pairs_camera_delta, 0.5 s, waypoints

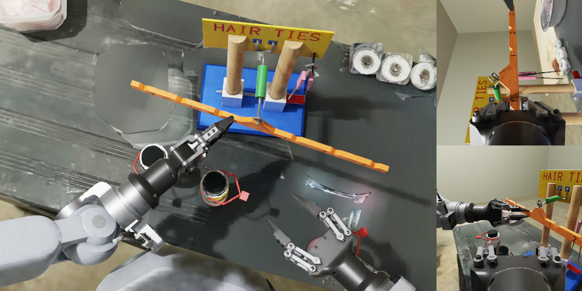R 104 103 863, -67 -61 44, 72 -67 16, 58. L 17 -40 898, 77 -63 13, 1 21 98, 18. Camera 1134, 0 -22 -98

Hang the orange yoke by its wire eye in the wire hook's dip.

R: position x=+0 y=+0 z=+0 grip=+1 | L: position x=-2 y=-5 z=+14 rotation rx=-0.1 ry=-1.8 rz=-7.4 grip=-18
